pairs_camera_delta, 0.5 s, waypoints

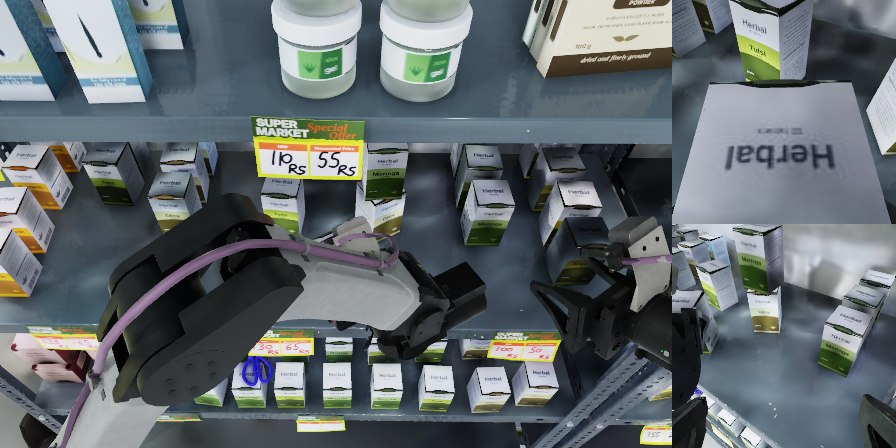R 262 56 578, -53 -41 74, 83 -43 36, 78. L 4 62 722, -42 -33 84, 88 -38 29, 54. Camera 672, 0 -63 -77

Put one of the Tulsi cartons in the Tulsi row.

R: position x=+0 y=+0 z=+0 grip=+1 | L: position x=-7 y=-7 z=-9 rotation rx=+0.8 ry=-1.7 rz=+1.4 grip=-10
